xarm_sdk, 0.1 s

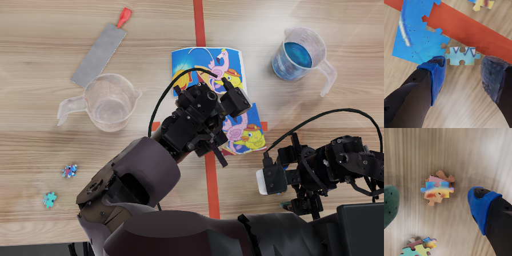R 159 -125 12, -3 22 -98, 99 15 0, 53. L 266 27 17, 9 -18 -98, -88 -48 0, 27. Camera 2 199 853, 31 -18 -93, -6 -98 17
right.set_servo_cartesian([159.3, -124.6, 12.4, -179.8, -12.6, 98.3])
right.set_gripper_position(486)
left.set_servo_cartesian([265.6, 26.5, 17.3, 179.8, -11.7, -61.4])
left.set_gripper_position(248)

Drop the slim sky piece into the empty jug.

right.set_servo_cartesian([161.2, -125.7, 10.5, -180.0, -12.3, 98.0])
right.set_gripper_position(498)
left.set_servo_cartesian([266.2, 29.9, 26.9, 179.7, -11.7, -60.5])
left.set_gripper_position(225)
